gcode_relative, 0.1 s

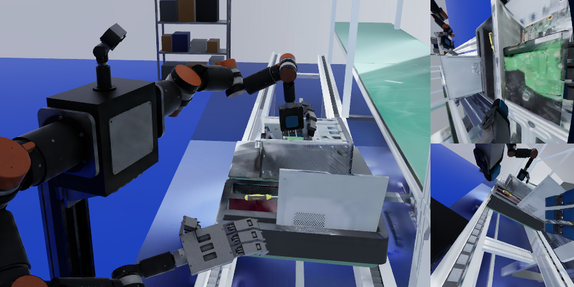R 483 -95 223, -32 72 -62, -95 -25 20, 123, tips -101 -39 148, -152 -185 137, -123 -203 134, -93 -219 133. L 534 708 257, 43 -82 -38, -48 15 -87, 54, tips -102 61 138, -109 131 141, -80 143 139, -49 153 132. Base. Head 26 43. Camera 960 -1178 935, -38 86 -34, 91 41 0

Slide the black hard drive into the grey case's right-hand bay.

T1 G91 G1 X0.0 Y0.0 Z0.0 A0.0 B0.0 C0.0 S125.3
T2 G91 G1 X1.7 Y-0.4 Z0.6 A0.2 B-0.4 C0.0 S53.7
